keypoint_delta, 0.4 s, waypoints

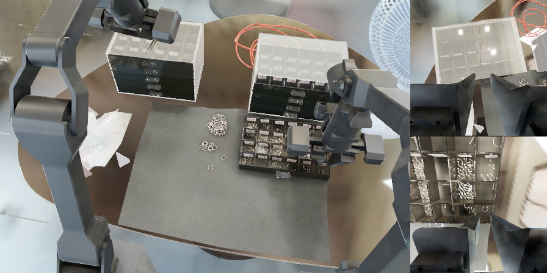R 263 656 375, 1 100 -1, 99 -1 -14, 15. L -133 494 602, 14 89 42, 95 0 -31, 23. Camera 702, 0 83 56, 100 0 0

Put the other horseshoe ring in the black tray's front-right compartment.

R462491506495500501504500500 L500500500504500499496500501
